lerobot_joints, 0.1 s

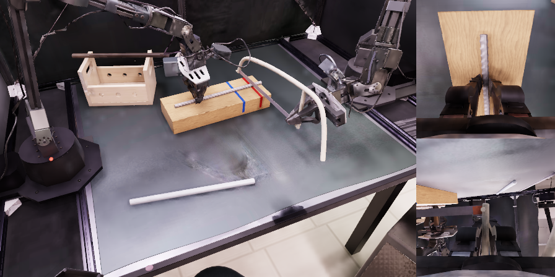R joints 45 9 60 57 -62 -12, -129 -106 97, 9 96 -25, -99 12 10, 1. L joints 13 13 18 -1 51 10, 92 67 63, 0 -14 -99, 100 2 0, 9. Camera -619 305 596, 68 -26 -68, -36 -93 -1
{"right_j1.pos": 44.7, "right_j2.pos": 9.5, "right_j3.pos": 60.0, "right_j4.pos": 56.7, "right_j5.pos": -62.3, "right_j6.pos": -11.7, "right_grip.pos": 2, "left_j1.pos": 13.3, "left_j2.pos": 12.6, "left_j3.pos": 17.8, "left_j4.pos": -1.0, "left_j5.pos": 50.6, "left_j6.pos": 10.0, "left_grip.pos": 17}

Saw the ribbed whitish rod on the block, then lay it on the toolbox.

{"right_j1.pos": 46.4, "right_j2.pos": 11.4, "right_j3.pos": 59.0, "right_j4.pos": 59.0, "right_j5.pos": -62.7, "right_j6.pos": -12.8, "right_grip.pos": 0, "left_j1.pos": 13.5, "left_j2.pos": 13.3, "left_j3.pos": 17.5, "left_j4.pos": -1.0, "left_j5.pos": 49.7, "left_j6.pos": 10.0, "left_grip.pos": 0}
